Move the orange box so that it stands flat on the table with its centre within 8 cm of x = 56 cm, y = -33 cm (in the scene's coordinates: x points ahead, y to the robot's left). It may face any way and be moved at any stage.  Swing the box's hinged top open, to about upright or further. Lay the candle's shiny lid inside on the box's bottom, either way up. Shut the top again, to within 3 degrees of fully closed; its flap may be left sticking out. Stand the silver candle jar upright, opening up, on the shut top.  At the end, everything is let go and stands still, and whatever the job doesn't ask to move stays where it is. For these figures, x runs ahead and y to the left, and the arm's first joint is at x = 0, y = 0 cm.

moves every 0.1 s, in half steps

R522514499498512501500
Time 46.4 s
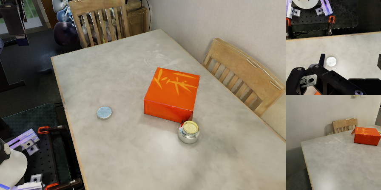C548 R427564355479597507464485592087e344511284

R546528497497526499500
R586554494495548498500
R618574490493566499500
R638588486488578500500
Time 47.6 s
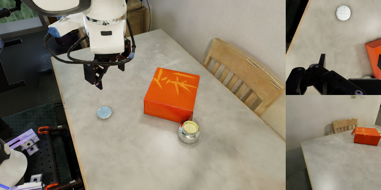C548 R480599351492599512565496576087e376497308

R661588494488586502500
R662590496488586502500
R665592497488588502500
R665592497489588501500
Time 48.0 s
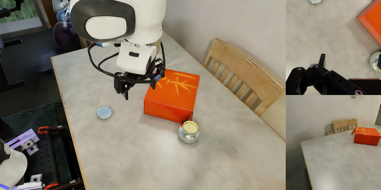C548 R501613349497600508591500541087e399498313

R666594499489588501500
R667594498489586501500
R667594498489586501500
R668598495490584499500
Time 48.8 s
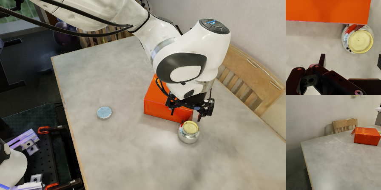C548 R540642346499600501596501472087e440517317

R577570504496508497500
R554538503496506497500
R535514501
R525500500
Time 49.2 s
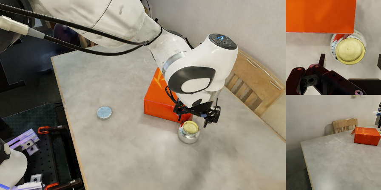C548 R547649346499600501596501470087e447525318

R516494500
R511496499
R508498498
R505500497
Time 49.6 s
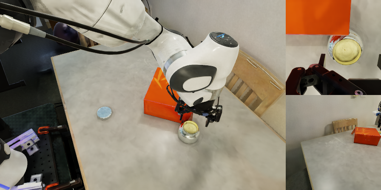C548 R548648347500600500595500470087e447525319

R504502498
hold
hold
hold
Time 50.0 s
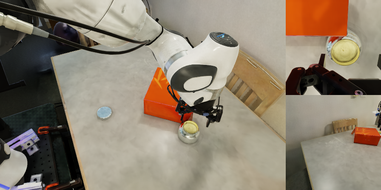C548 R549649346501600500595499469087e447525319

hold
R497498499
hold
hold
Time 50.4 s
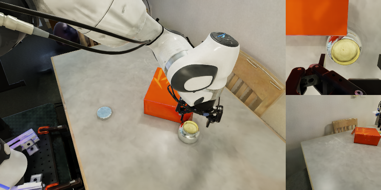C548 R549649346500600499595500469087e448526319

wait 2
R493516499
R487534500
R487546500
R487554500
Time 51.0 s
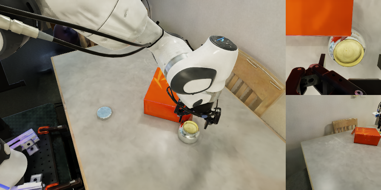C548 R547652346498600499595501469087e448527320

R494552501
R498546501
R500532500502500495500
R503518501502500495500
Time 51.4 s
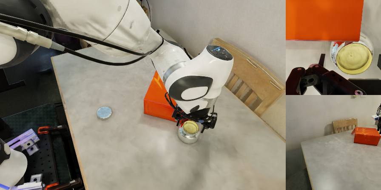C548 R546658346497600499595503469087e450529320

R503508501502500495500
R505502502503500494500
R505500502502500492500
R505502502502500492500
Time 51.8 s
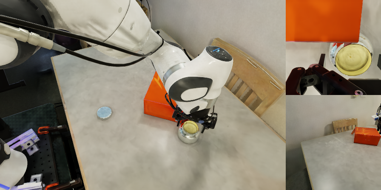C548 R547659346498600499595501469087e451530320

hold
R495502498
R495500498
R496496500
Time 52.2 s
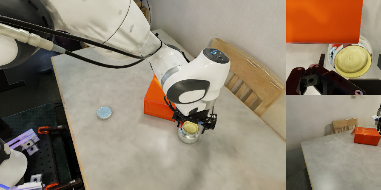C548 R547660346500600500595500469087e451530320

R496492500
R496492500
R496492500
R497494499
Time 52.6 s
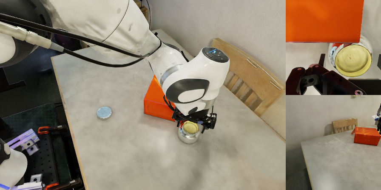C548 R547659346501600500595499469087e450529320

hold
hold
hold
hold
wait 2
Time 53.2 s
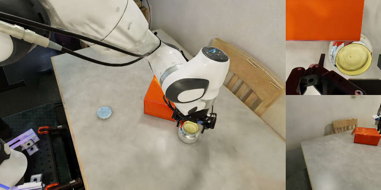C548 R546659346501600500595499469087e450529320

R501502502501500502460
R501502502501500502460
R501502502501500502460
R501502502501500502460
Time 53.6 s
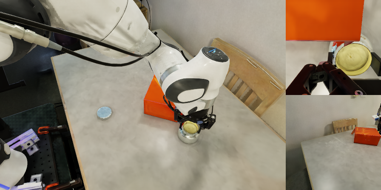C548 R546659346501600500595499469062e450529320

R501502502501500502460
R501502502501500502460
R498474492501498502460
R495448482501498502460
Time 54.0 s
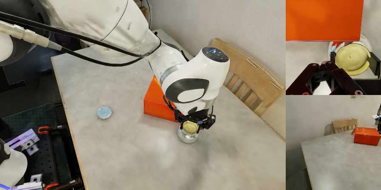C548 R546658346500600500595500469058e449528320

R494406476
R491366471
R486330478
R481310485
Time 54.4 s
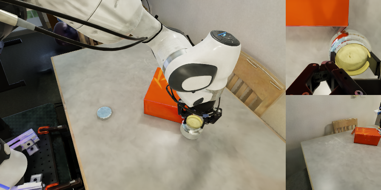C548 R547642344500600500595500468058e444522319

R449334532500494500490
R420368575500490500490
R390424619498486501490
R371464648498484501490
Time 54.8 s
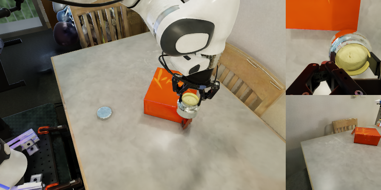C548 R538624355500600501597500474058e433512320

R363488654498486501490
R366494651497486499490
R376492645498488496490
R384488643499488494490
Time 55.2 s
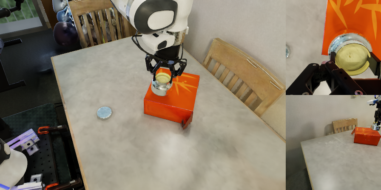C548 R517624381496600500598504482058e425509326

R391486642500488491490
R393484643500488491490
R394490644500488491490
R397496645499488489490
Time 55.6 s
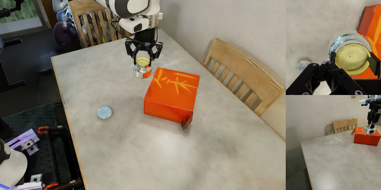C548 R498624404496600500599504490058e421508331

R418536622499490489490
R439576602500492491490
R474624562500496491490
R501656531501498493490
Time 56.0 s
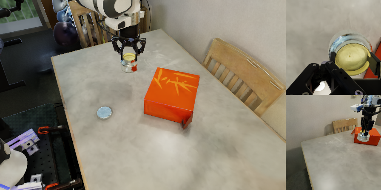C548 R486634419497600499600503495058e421511338

R517654514501500493490
R524638507501502493490
R523594508502502492490
R521558514502502492490
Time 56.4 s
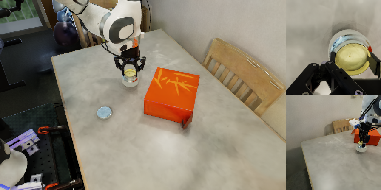C548 R486655418496600499600504495058e429519344

R520530516502500492490
R521516518502500492490
R521506518501500490490
R521502518501500490490
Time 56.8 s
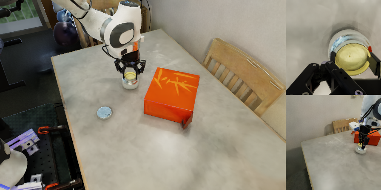C548 R486658418496600499600504494058e430521345

R520502516502500492490
R519502517502500492490
R519502515502500492490
R517502514502500495490
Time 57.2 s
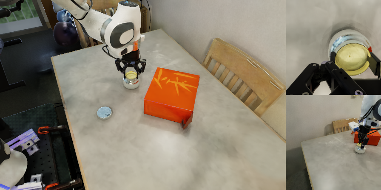C548 R487658419499600500600501495058e430521346

R510500510
R506500506
hold
hold
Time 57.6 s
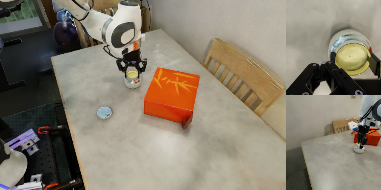C548 R488659420500600500600500495058e431522346

hold
hold
R499500498500500500530
R499500498500500500530
R499500498500500500530
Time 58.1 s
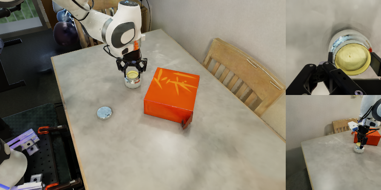C548 R488659420500600500600500495069e431522346

R499500498500500500523
R498474496500500500514
R498450496500500500505
R498406496
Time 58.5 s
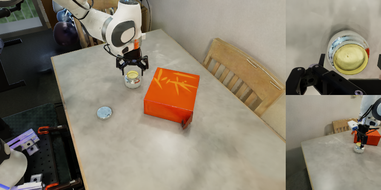C548 R489656421501600501600499495087e430521345

R496368493
R526362493496506505500
R554368495497512506500
R593416499498516508500
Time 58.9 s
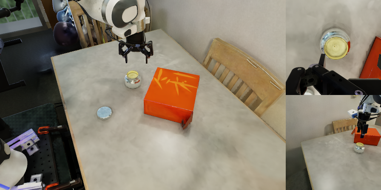C548 R496637422504600500600496491087e426516342

R625464503499520507500
R643502507499522510500
R652526515500524512500
R644534522500524512500
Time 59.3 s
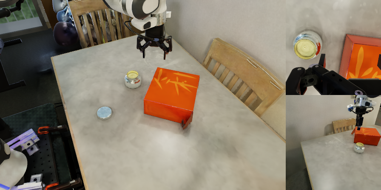C548 R517633421505600499598495480087e433523344

R636532528501522511500
R606526527501518511500
R580518525504514511500
R545514521504508511500
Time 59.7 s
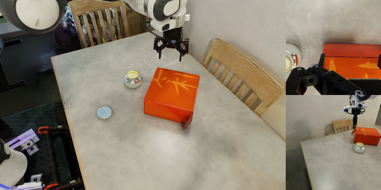C548 R533636423504600498596495472087e442536349

R522508515503506510500
R505506509503504510500
R496504505503502510500
R492502502501502511500
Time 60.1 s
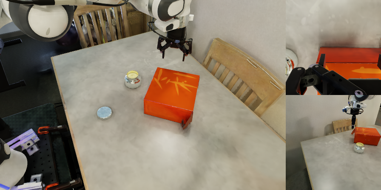C548 R536636424504600499596496471087e444540351

R489502501501502511500
R492502502502500508500
R496504500
R499504498
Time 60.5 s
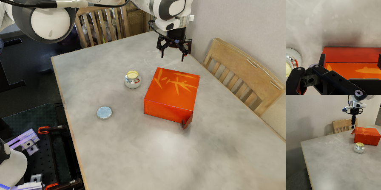C548 R535637425501600499595499470087e444541351

hold
hold
hold
hold
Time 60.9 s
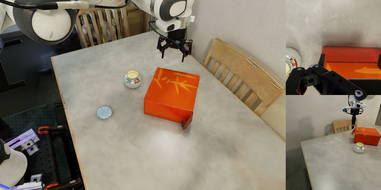C548 R535637424500600499596500471087e445542351

R496498502
hold
hold
hold
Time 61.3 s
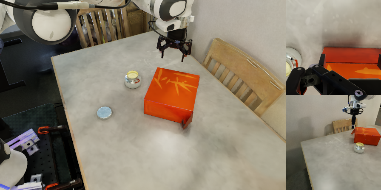C548 R535637425500600500596500471087e445542351

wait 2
R500522496
R501546493
R501576490
R505596488
R505588484
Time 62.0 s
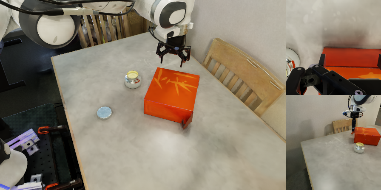C548 R534646423498600499596501471087e446544351

R505572479
R495542466
R487520455502494495500
R471506434502488495500
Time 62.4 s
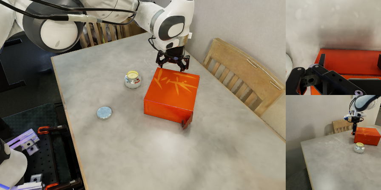C548 R534654420498600499596502472087e447545350

R455496413502482495500
R444490394501478497500
R436486382501474497500
R433486377501472497500
